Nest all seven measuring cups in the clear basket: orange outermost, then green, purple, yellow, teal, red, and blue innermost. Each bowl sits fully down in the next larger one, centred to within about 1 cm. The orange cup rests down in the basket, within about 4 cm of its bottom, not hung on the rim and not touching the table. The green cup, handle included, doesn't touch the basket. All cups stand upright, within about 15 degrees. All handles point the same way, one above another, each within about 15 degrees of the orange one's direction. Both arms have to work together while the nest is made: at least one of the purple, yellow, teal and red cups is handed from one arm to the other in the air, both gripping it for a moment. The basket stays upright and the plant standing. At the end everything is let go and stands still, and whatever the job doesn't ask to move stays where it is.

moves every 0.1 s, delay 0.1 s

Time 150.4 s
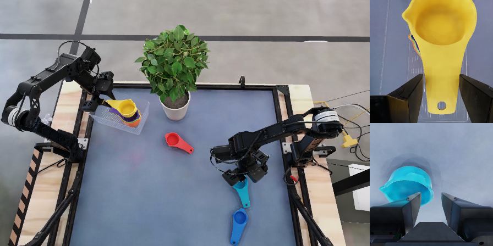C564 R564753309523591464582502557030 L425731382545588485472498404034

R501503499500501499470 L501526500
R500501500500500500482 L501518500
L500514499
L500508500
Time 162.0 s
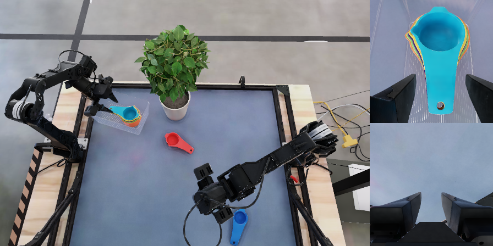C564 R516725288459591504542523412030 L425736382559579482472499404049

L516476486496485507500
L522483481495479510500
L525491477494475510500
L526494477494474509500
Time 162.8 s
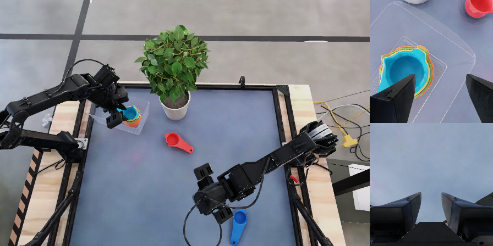C564 R516725288459591504542523412030 L443725366545589501531485406049

L529498476494470501500
L530499475493469501500
L533501476493467501500
L535504477493465501500
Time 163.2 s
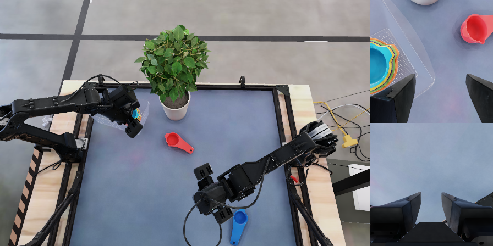C564 R516725288459591504542523412030 L457725354539591512571479433049

L538506479492463502500
L540508480491461502500
L543510483490458502500
L544511486489456503500
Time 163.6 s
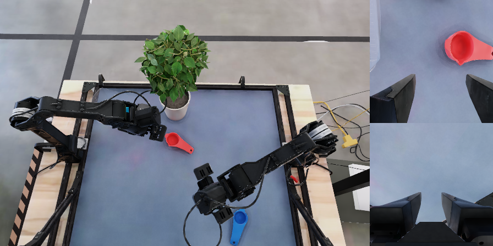C564 R516725288459591504542523412030 L471728347529594519594477474049

L544511490488454502500
L542511492487454502500
L540511496485454501500
L538511497484454501500
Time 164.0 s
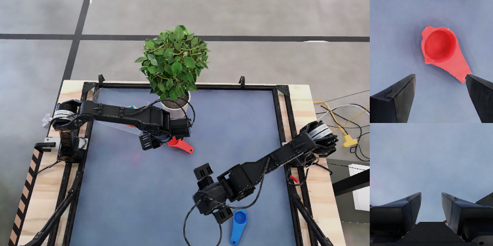C564 R516725288459591504542523412030 L488732343513598517590481539049

L537514499484455502500
L534518500485458504500
L523518501489471503500
L512516501494485502500
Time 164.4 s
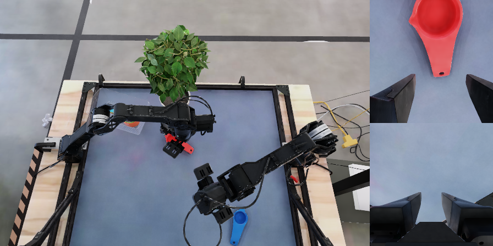C564 R516725288459591504542523412030 L503740343502600500548499588049

L505510500498495501500
L502504500
hold
hold
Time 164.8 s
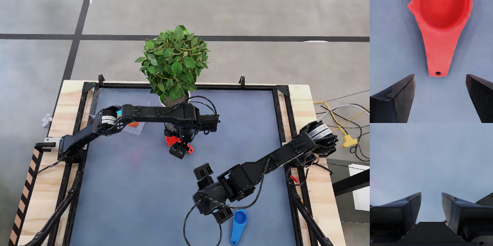C564 R516725288459591504542523412030 L504742343501600499545500589049

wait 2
L500511500
L501522500
L501528500
L501526500
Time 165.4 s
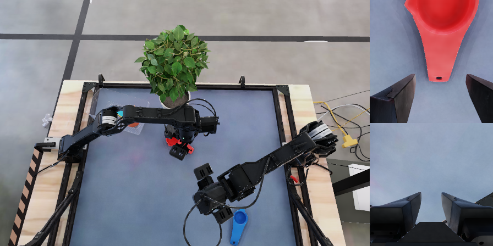C564 R516725288459591504542523412030 L504749343501600499545500589049

L500519500
L500512500
L500506500500500499460
L500503500500500499460
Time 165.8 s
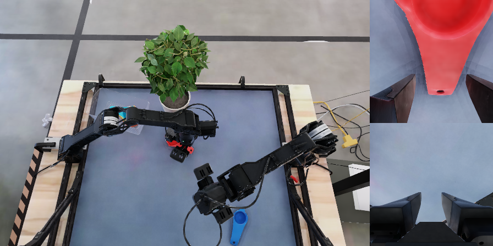C564 R516725288459591504542523412030 L504755343501600499545500589043

L500501500500500500463
L500500500500500500468
L500500500500500500468
L500500500500500500468
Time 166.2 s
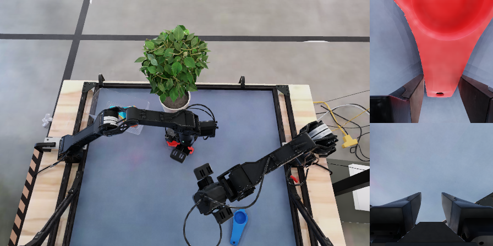C564 R516725288459591504542523412030 L504755343502600499545500589033

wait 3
R508503498500494498500 L499491500500501500490
R516506495501489496500 L498481499501502500490
R533512491503477491500 L486474497507516504490
R545515487504467488500 L473472495513530508490
R553519485503461487500 L463476494514540512490
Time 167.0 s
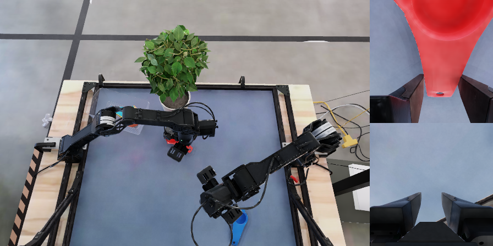C564 R525728286466594498561520424030 L501748342499600505557497582033

R555519484501459487500 L459481495513543515490
R556520484498459488500 L456483499508544518490
R556520484496459489500 L453482502504544520490
R549519486495464492500 L450481507498544520490
